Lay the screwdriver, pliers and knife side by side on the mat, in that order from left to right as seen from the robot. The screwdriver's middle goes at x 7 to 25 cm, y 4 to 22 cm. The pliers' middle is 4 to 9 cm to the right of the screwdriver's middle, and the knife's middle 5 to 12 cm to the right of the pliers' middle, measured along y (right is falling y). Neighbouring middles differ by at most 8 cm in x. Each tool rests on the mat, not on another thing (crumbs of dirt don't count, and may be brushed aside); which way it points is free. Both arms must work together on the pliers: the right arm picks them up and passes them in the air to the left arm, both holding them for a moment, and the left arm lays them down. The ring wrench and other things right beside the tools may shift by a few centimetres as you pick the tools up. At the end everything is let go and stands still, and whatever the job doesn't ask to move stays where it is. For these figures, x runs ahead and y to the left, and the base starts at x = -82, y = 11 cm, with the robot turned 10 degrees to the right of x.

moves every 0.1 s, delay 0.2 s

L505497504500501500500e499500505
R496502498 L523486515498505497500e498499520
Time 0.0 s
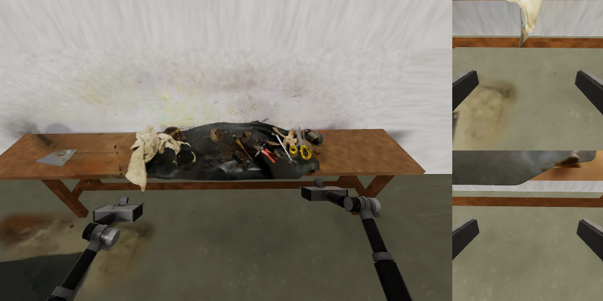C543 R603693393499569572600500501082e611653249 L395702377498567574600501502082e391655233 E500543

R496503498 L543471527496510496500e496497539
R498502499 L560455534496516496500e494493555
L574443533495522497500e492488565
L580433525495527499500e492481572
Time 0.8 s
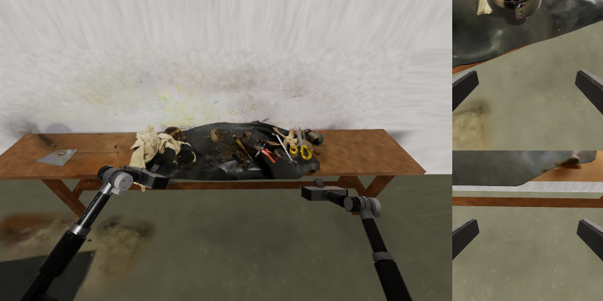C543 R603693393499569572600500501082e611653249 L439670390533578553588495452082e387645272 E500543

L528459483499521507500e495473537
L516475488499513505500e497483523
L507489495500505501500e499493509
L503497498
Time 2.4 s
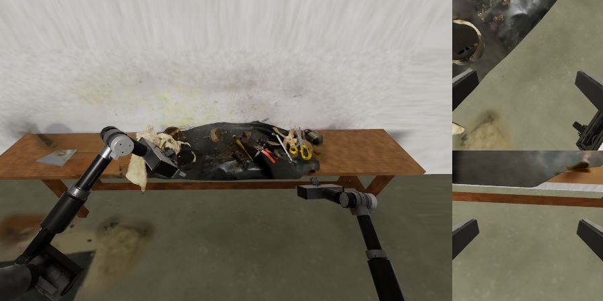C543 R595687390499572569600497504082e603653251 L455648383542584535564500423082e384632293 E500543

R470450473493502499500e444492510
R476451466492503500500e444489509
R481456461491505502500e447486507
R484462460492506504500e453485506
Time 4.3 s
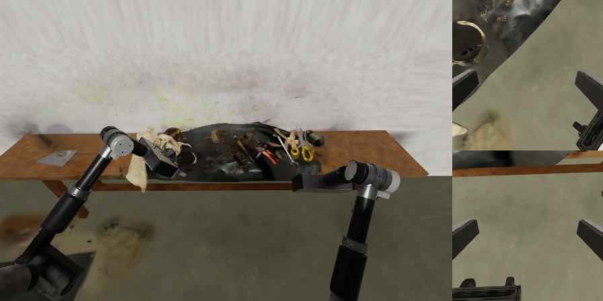C543 R575651359502588548600499497082e561643258 L454648381541584536565500424082e384632289 E500543

B520499507
B520499507
B520499507
B520499507
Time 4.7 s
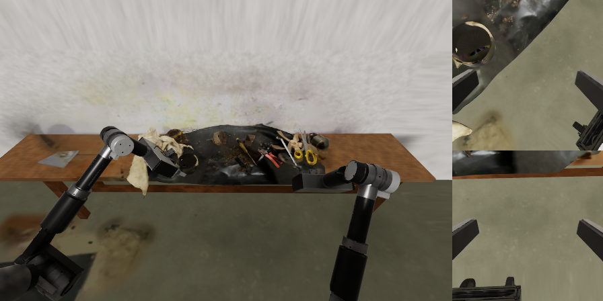C543 R575653362502588548600499497082e560645260 L453649384541584536565500424082e383633292 E500543

B519499507
B519499507
B519499507
B519499507
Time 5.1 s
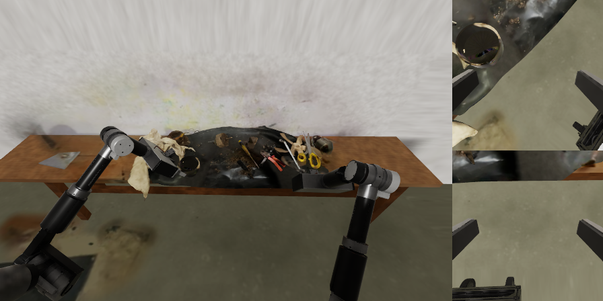C543 R573650364501588548600499498082e559642262 L451647385541584536566500425082e382631292 E500543

B520499507
B520499507
B520499507
B519499507
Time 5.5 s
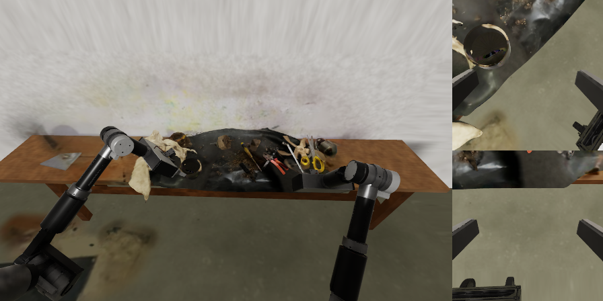C543 R574651363501588548600499499082e562643261 L453648382541584537567500425082e385631289 E500543

B519500507
B519500507
B519500507
B520500507
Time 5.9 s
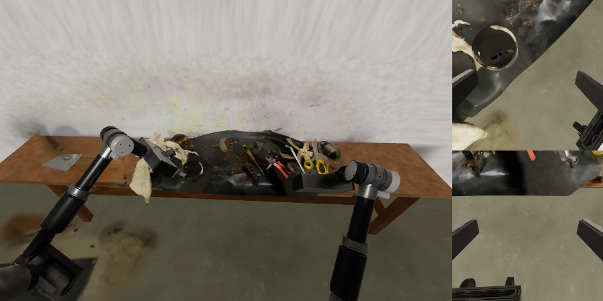C543 R574649361503588548600499496082e558641259 L453646385542584535564500423082e382630294 E500543

B520500507
B520500507
B520500507
B519500507
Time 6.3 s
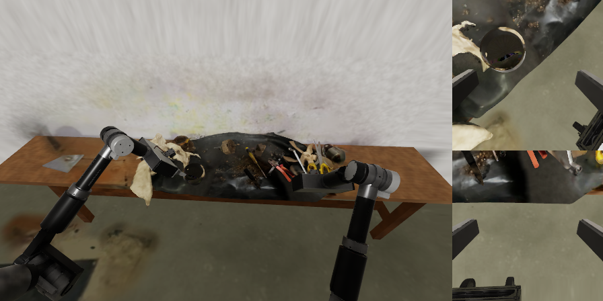C543 R577652362501588548600499498082e563644260 L455649383541584536566500425082e386633290 E500543

B519501507
B519501507
B519501507
B520501507
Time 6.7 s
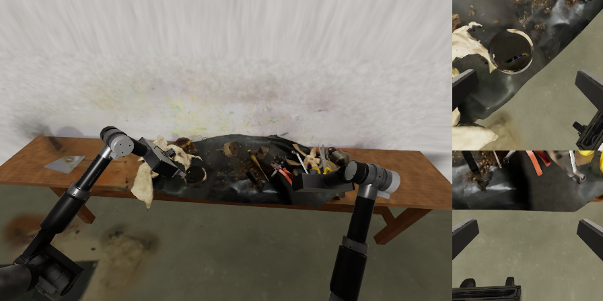C543 R575652359502588548600499496082e560644258 L454649382542584535564500424082e384633291 E500543

B520500507
B520500508
B520500507
B520500507
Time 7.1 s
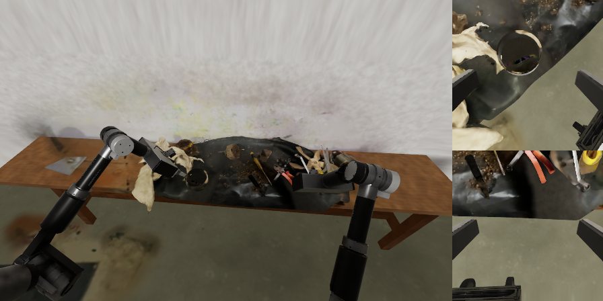C542 R577648363502588548600499497082e562640261 L456645385542584535564500424082e386629294 E500543

B519501507
B519501507
B519501507
B520500507
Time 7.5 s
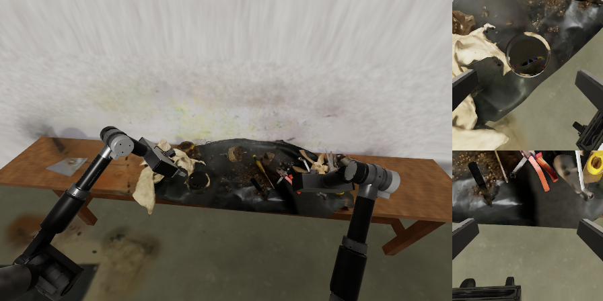C543 R575649354503588548600499495082e559641252 L454646378542584535564500423082e383630287 E500543

B520500507
B520500507
B520500507
B520501507
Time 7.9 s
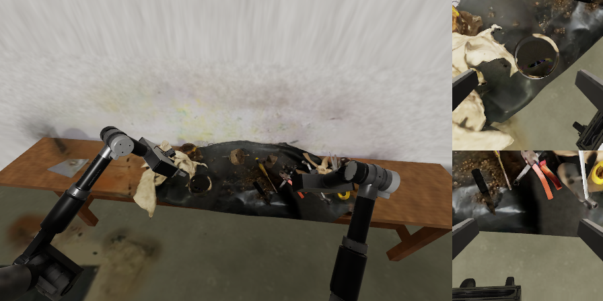C543 R577652362501588548600499498082e564644260 L455649383541584536566500425082e387633290 E500543

B519501507
B519501507
B519501507
B520500507
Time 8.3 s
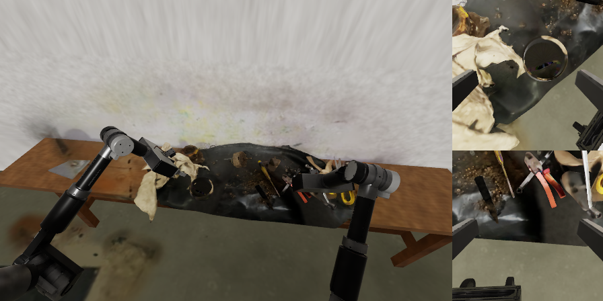C543 R574651360502588548600499497082e558643259 L453647383542584535564500424082e382631292 E500543

B520500507
B520500507
B520500507
B520501507
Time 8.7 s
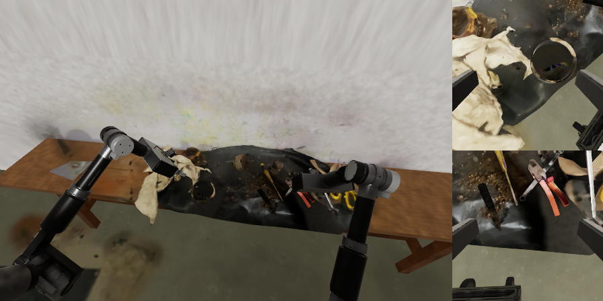C543 R577652362502588548600499497082e562644261 L456649385542584536565500424082e386633293 E500543

B519501507
B519501507
B519500507
B520500508
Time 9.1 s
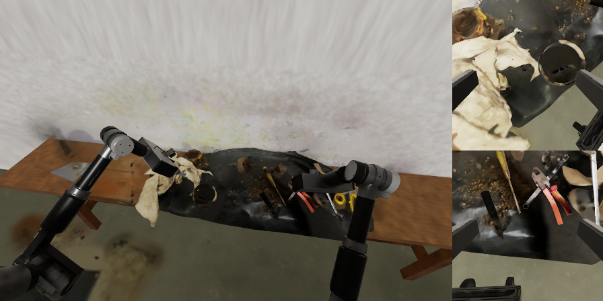C543 R575652359502588548600499496082e559644258 L454649383542584535564500423082e383633292 E500543

B520500507
B520500507
B520501507
B520501507
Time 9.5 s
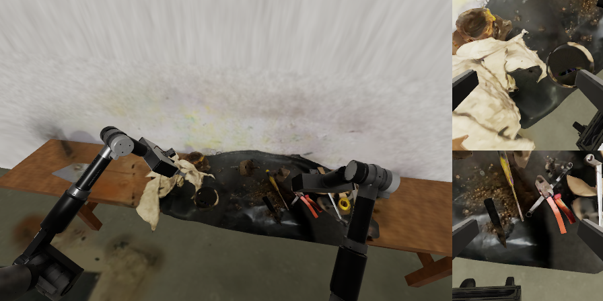C543 R575652360502588548600499497082e560644258 L453649382541584536565500424082e384632290 E500543

B520501507
B519500507
B519500507
B519500507
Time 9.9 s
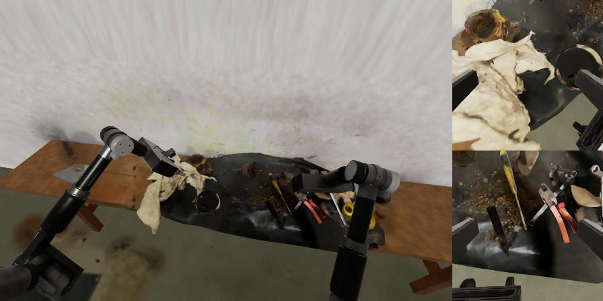C543 R577650365502588548600499497082e562642263 L456646387541584536565500424082e386630295 E500543

B515500505
B510501503
B505501502
hold
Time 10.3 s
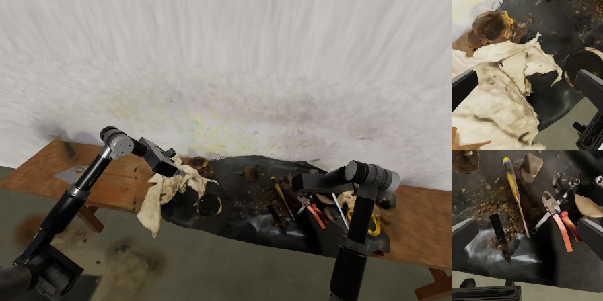C543 R576651360502588548600499497082e561643258 L455648383542584536565500424082e385632291 E500543

hold
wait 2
R498503506500498500500e504501503
R491512518500494499500e514504508
R485523531500489498500e527507514
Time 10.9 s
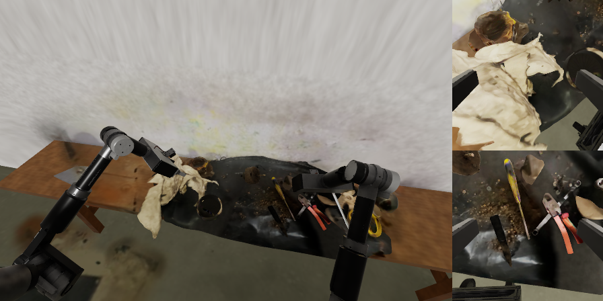C543 R574653358502588547600500497082e560645257 L453649381541584536565500424082e383633289 E500543

R482533538499487498500e537507520
R487543538497487498500e544506523
R495549533495488499500e545503523
R504549524494492499500e542501520
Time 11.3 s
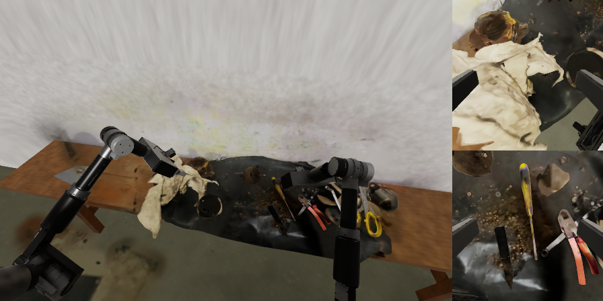C543 R567664372495588546599498513082e571647263 L453649381541584536565500424082e383633289 E500543

R509541516495495500500e535500515
R509526509496498500500e522499509
R506510503e509499505
R502501501
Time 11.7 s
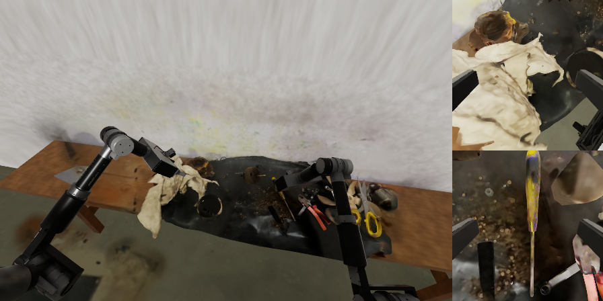C543 R567682381490591539597500525082e586647270 L453649381542584536565500424082e383633289 E500543

hold
hold
hold
R499506503500500500492
R498511505500500500492
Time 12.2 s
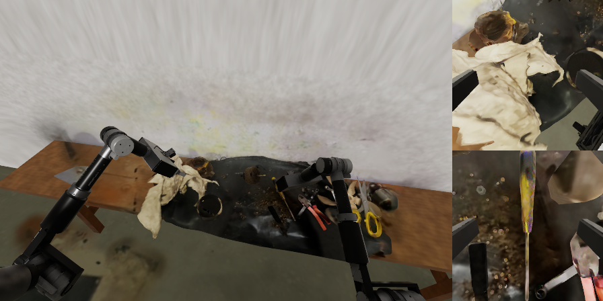C543 R568683382491592538597500525082e588647271 L453649381542584536565500424082e383633289 E500543

R499509503500500500483
R499509504500500500483
R498511505500499500483
R499508503500499500483
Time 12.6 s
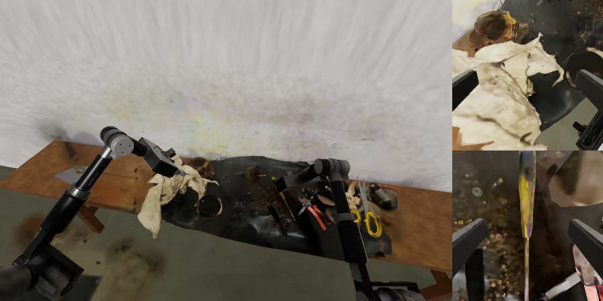C543 R568686383491592538597500524064e588647271 L453649381542584536565500424082e383633289 E500543

R499508504500500500485
R498511506500500500491
R499509504
R499509503
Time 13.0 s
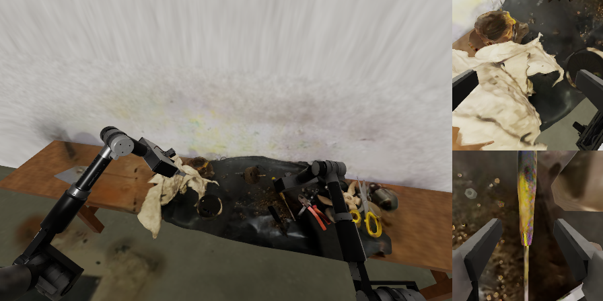C543 R567691385490592539597500525042e588647272 L453649381542584536565500424082e383633289 E500543

R499511505
R499508503
R499507502
R499509504
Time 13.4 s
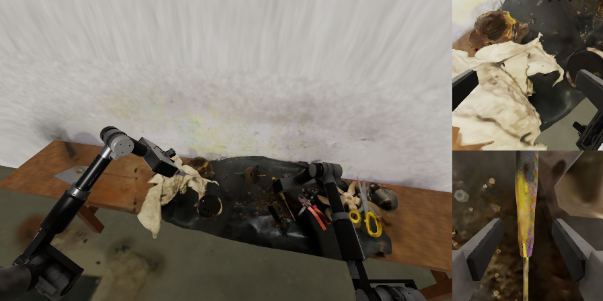C543 R567695387490592538597500525040e588647272 L453649381542584536565500424082e383633289 E500543

R499510504
R499510504
R499508503
R499506502
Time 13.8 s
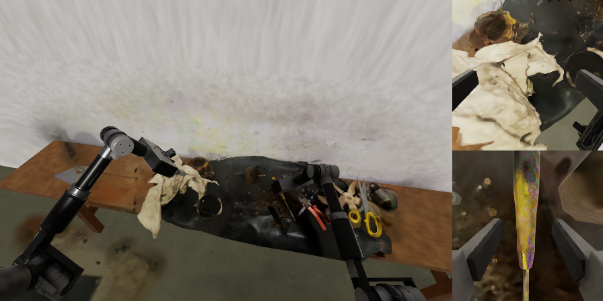C543 R567698389490592539597500525040e588646273 L453649381542584536565500424082e383633289 E500543

R499503501500500500492
R500502500500500500492
R500501500500500500483
R500500500500500500483
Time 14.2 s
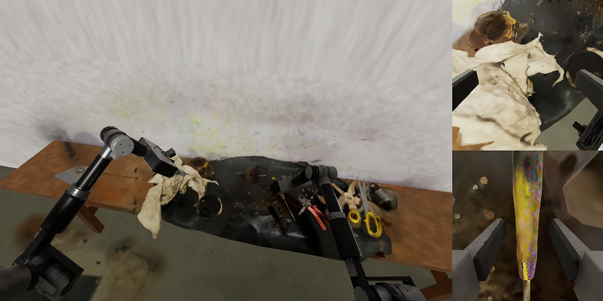C543 R566700389490592538597500525035e587646273 L453649381542584536565500424082e383633289 E500543

R500500500500500500485
R500500500500500500487
R500500500500500500487
R500500500500500500492
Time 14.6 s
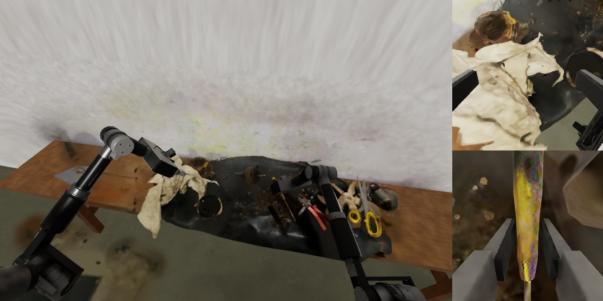C543 R566700390490592539597500525019e587646273 L453649381542584536565500424082e383633289 E500543

R500500500500500500492
R500495500500500500492
R500489500
R500486500
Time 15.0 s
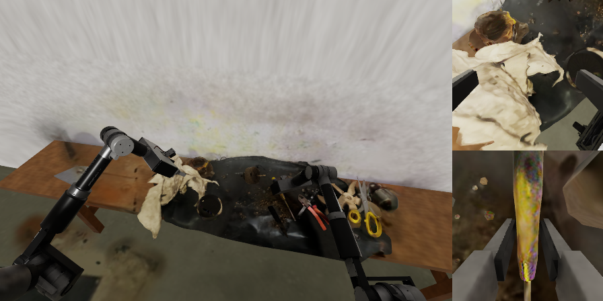C543 R566700389490592538597500525019e587646274 L453649381542584536565500424082e383633289 E500543

R500487501
R498487500
R496487499
R496486500
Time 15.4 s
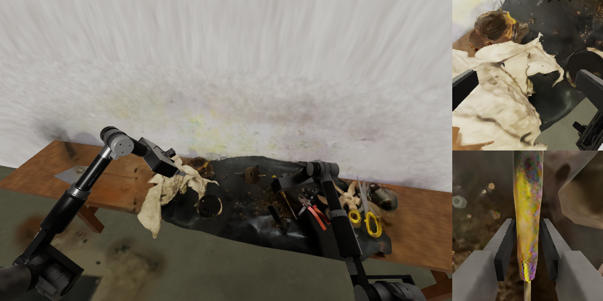C543 R566695389490592538597500525019e587646274 L453649381542584536565500424082e383633289 E500543

R496486499
R496486499
R496486499
R497489499
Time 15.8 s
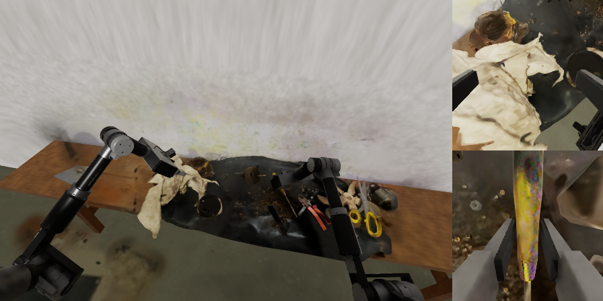C543 R565690388490592538597500525019e586645275 L453649381542584536565500424082e383633289 E500543

R496489499
R495487499
R495486499
R495486498
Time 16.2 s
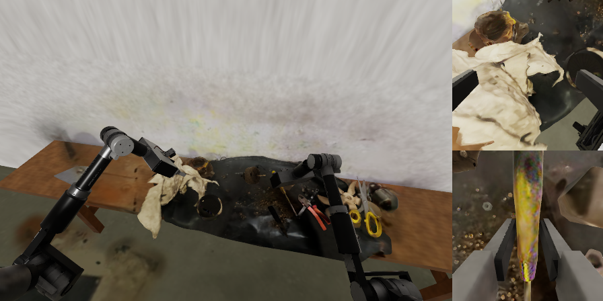C543 R563685387490592538597500525019e585644276 L453649381542584536565500424082e383633289 E500543

R495487498
R495487499
R496488499
R495488499
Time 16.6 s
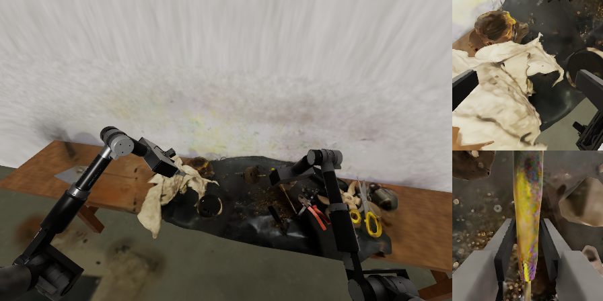C543 R561679387490592538597500525019e584644277 L453649381542584536565500424082e383633289 E500543

R495488499
R495486499
R495486498
R495486498
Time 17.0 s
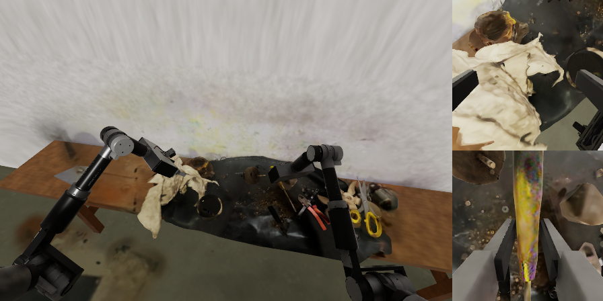C543 R559674386490592538597500525019e583643278 L453649381542584536565500424082e383633289 E500543

R495487499
R495489499
R495488499
R495487499
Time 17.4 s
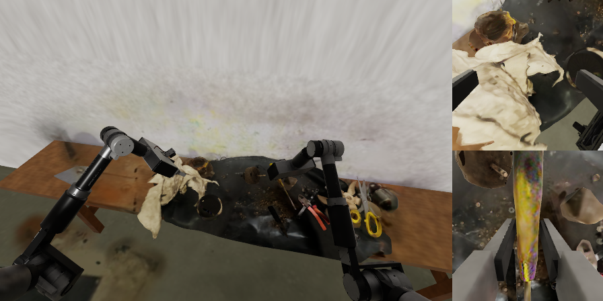C543 R557669385490592538597500525019e581642280 L453649381542584536565500424082e383633289 E500543

R495486498
R495486498
R495486499
R495487499e503497506
